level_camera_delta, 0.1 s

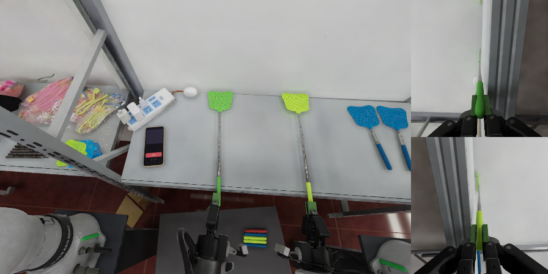R 316 646 61, 9 -3 100, -2 -100 -2, 12. L 17 648 89, 18 -1 98, 7 100 0, 11. Camera 659, -3 90 43, 100 3 0

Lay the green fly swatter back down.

R503504502497499501488 L501499499500500500489
